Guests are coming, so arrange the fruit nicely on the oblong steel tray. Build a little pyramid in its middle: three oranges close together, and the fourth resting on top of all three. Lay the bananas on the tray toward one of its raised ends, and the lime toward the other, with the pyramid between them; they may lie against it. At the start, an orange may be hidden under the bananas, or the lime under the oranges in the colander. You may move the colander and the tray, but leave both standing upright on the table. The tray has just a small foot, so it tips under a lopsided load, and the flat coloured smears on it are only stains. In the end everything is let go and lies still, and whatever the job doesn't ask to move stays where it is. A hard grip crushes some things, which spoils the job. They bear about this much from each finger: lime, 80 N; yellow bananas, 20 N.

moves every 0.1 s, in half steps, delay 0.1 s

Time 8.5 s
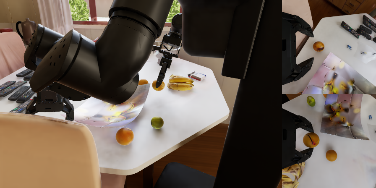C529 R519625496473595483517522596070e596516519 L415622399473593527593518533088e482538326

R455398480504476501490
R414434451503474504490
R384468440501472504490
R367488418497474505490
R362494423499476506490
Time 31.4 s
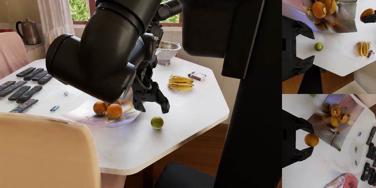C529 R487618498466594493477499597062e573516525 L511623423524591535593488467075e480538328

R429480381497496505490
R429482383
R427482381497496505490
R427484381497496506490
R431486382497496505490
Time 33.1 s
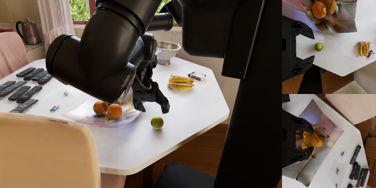C529 R459621451462592489472500596062e544537501 L511623423524591535593488466075e480538328

R505532505
R504518501
R504506499
hold
hold
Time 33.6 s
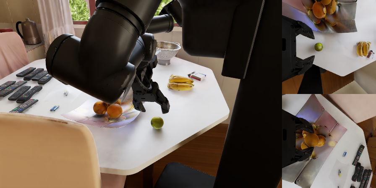C529 R459625452462592489472500596062e544537501 L511623423524591535593488466075e480538328

hold
R502502500500500500514
R502500500500500500514
R500500500500500500512
R500502500500500500506
hold
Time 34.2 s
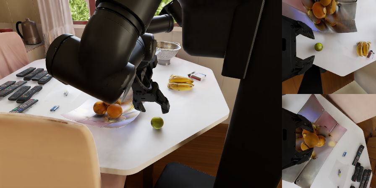C529 R459625451462592489472500596074e545537501 L511623423524591535593488466075e480538328

hold
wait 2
R510478503
R519458505
R543454530498504498520
R568462551495506495520
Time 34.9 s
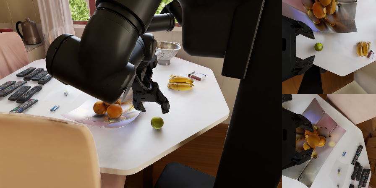C529 R463619452462592488473501596077e550535505 L511623423524591535593488466075e480538328

R593486576495512491516
R603500588492516489507
R612510593492516487500
R612508593492514489500
R614508591492512489500
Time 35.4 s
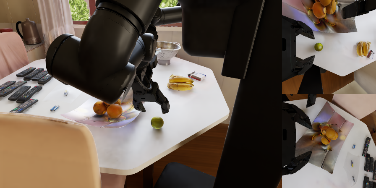C529 R488617471469594484484512598095e571526518 L511623423524591535593488466075e480538328

R616508593494512489500
R614508595496514488500
R616508593494514489500
R618508592494512487500
R618508594494512487500
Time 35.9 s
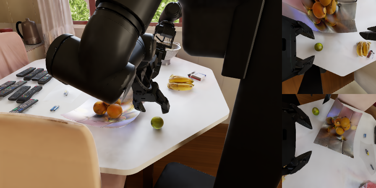C529 R515618492475594479496521598095e590505527 L511623423524591535593488466075e481539328

R616508595494514489500 L503516506
R621510596496514486500 L508534511
R622510592494512485500 L515550518
R618508592494512487500 L517560522
R609506588496512488500 L517554520
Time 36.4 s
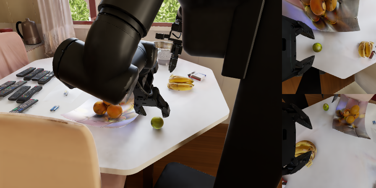C529 R542620514480594474510529595095e598487529 L513633426524590535593488467075e482541331

R602506579496512488500 L514544514
R575504558497508492500 L512532512
R552504541499504494500 L510526511
R525502519 L507514507500500500460
R509500509 L504504501500500500460
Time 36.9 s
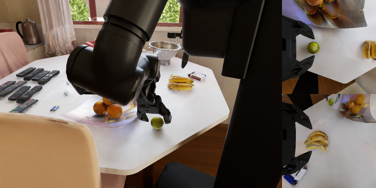C529 R558621527484595472517530594095e599481529 L515640429524591535593488467069e484544336

L502500502500500500460
L502500502500500500460
L502500502500500500460
L502500502500500500460
hold
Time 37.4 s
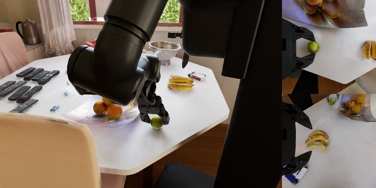C529 R558621527484595472517530594095e599481529 L515640429524591535593488467055e484544335

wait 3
L497478496
L491456493500498502490
L463430495505498503490
L442416492505498503490
L398438496505498507490
L373464504507498507490
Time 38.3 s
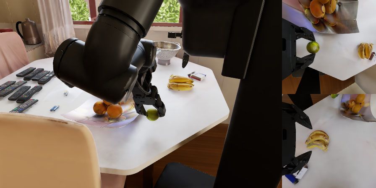C529 R558621527484595472517530594095e599481529 L505626427522590536594490467055e479539331

L357484500505496507490
L355490500503496508490
L356496508503496510490
L357500518503496510490
L375510532503498508490
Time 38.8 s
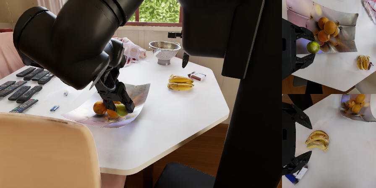C529 R558621527484595472517530594095e599481529 L472624428517590540595496469055e469531329

L389518544503498508490
L425516541
L452512529502498502490
L476504516
L491500505
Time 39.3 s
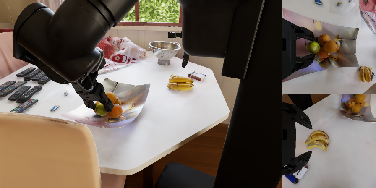C529 R558621527484595472517530594095e599481529 L455628435514590542595500470055e465531337

L496498503
L498498502
L498496502
L498496502
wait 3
L497516505
L497534508
L500538502
L504532497
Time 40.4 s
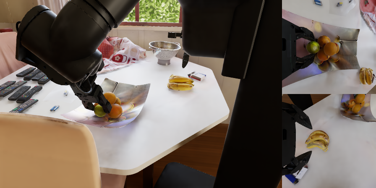C529 R558621527484595472517530594095e599481529 L454632437513590542595500470055e465532339

L503520495
L506510497
L506504499
L506504497
L504504497
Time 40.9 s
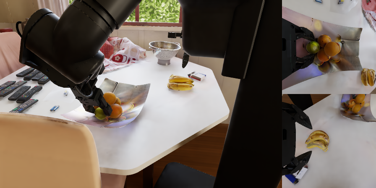C529 R558621527484595472517530594095e599481529 L454634437513590542595500470055e466533340

hold
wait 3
R499522492502498498500
R496542486504496497500
R487556478
R483558480
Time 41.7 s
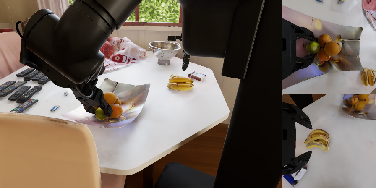C529 R558627525486596474516528595095e599487529 L454635437513590542595500470055e466534340

R485550482
R488538484
R490532487
R492532489
R493520493500500500495
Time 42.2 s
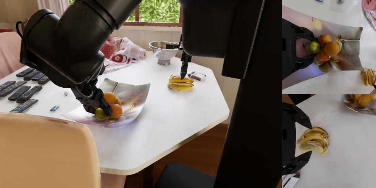C529 R556637522486595474516528595095e598496527 L454635437513590542595500470055e466534340

R495506495500500500495
R496500501500500500495
R496500501500500500490
R496500499500500500490
R496500499500500500490
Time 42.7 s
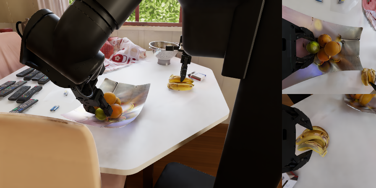C529 R556638522486595474516528595085e598498527 L454635437513590542595500470055e466534340

R498500498500500500490
R498500498500500500490
R498500498500500500495
R498500498500500500495
R498500498500500502495
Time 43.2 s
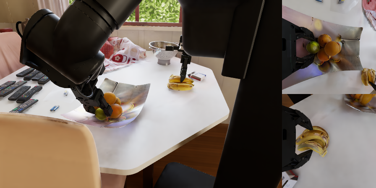C529 R556638522486596474516528595085e598498527 L454635437513590542595500470055e466534340

R498500498498500502505
hold
hold
hold
hold
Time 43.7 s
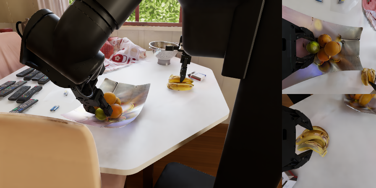C529 R556638522486595473516529595085e598497527 L454635437513590542595500470055e466534340

R496484499 L500500500500500500514
R489468495 L500500500500500500514
R486450498504500499500 L500500500500500500511
R480440503508500499500 L500500500500500500506
R473418498510500499500 L497480490
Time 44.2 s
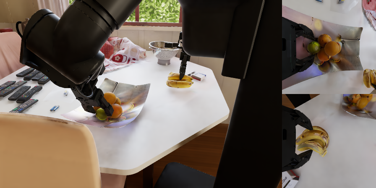C529 R553630520486596475516527595085e598491528 L454635437513590542595500470067e466532337

R467398495512502498500 L493460481
R450392489516502498500 L486436458504500499500
R437396485518500497500 L483420438508500501500
R406428467518500499500 L482418414512498500500
R387458461520500499500 L488420403518500497500
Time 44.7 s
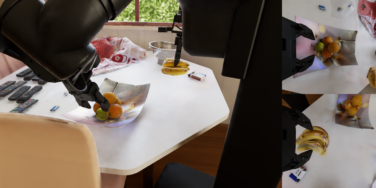C529 R541608516491599490520512597085e596483530 L452619425514587547595501470067e465522324

R369486444514500502500 L486432401516500498500
R364500440513502504500 L487440407512500498500
R364510438511502505500 L492456432508500499500
R366512438510502503500 L493470452504498501500
R368512440510502503500 L499484478
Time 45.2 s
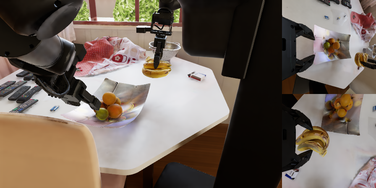C529 R512608503493600505522497597085e582509526 L450605406515581557595503470067e469504306

R370510440512500502500e386600451 L499496492
R372512439514502500500e377580447
R374516435512502500500
R387520445512500500500
R399526456514502500500
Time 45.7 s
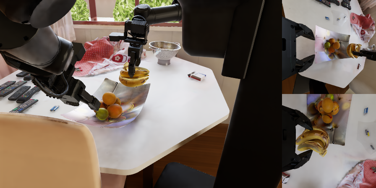C529 R483613490494598518524484596085e556529515 L450605405515581556595503470067e469501304

R436530473510502499500e425504468
R465530483e454492486
R487514506
R495502507
R496498503
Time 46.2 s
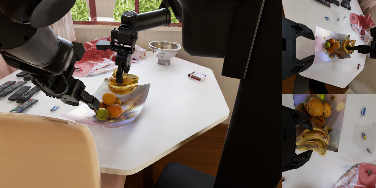C529 R475619486495597522524480595085e543531508 L450604405515581556595503471067e469501304

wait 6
R500514500502498500500
R502528498
R503532495
R504528497
R504526499
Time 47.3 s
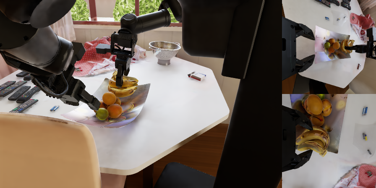C529 R474624487494597523524479595085e542532507 L450604405515581557595503470067e469501304

R504526499
R504516497e497496505
R504506497e499494506
hold
hold
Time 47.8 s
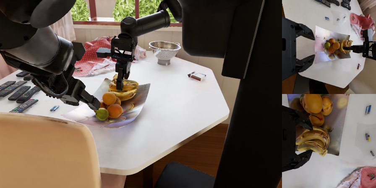C529 R474628486495597523524479595085e541532507 L450604405515581557595503470067e469501304

hold
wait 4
R500500500500498502514
R500500500500498502510
R502500502502500500509
R502502502502500498505
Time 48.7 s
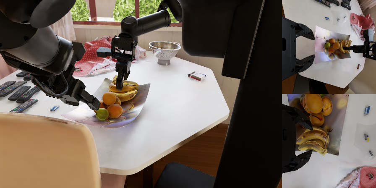C529 R474627487494597523523479595093e542531507 L450604405515581557595503470067e469501304

hold
hold
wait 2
R501482496
R503466492
R503448492497496506500
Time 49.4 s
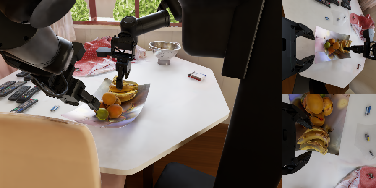C529 R475624485494597523523479595094e544530509 L450604405515581557595503470067e469501304

R505436493493494509500
R532434524490488516500
R554434551487482522500
R576442580487482520500e632414588
R579446586487482520500e636396576
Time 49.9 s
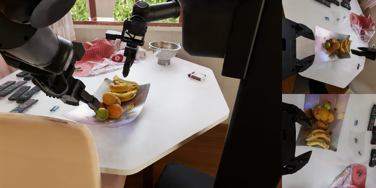C529 R482608489476597509512494599094e561520521 L450604405515581557595503470067e469501304

R573454585490484518500
R569460575494488515500
R552472553495492511500
R540482539497494505500
R521492521
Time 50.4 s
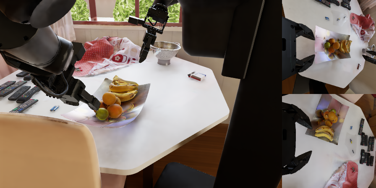C529 R495599503464593497500503600094e584501531 L450604405515581557595503470067e469501304

R508498513
hold
hold
hold
hold
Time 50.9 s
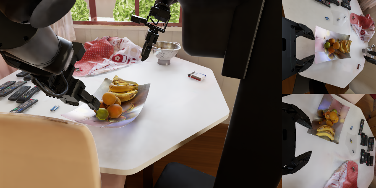C529 R496599505464593497500503600094e586498531 L450604405515581557595503470067e469501304

hold
hold
hold
hold
hold
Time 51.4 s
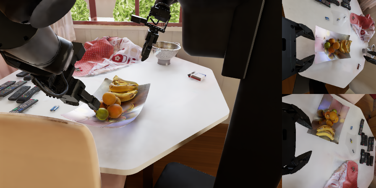C529 R496599505464593497500503600094e586498531 L450604405515581557595503470067e469501304

hold
hold
hold
hold
hold
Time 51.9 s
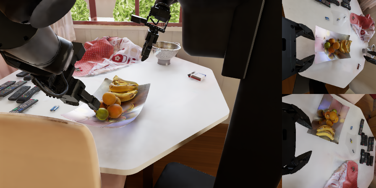C529 R496599505464593497500503600094e586498531 L450604405515581557595503470067e469501304

done
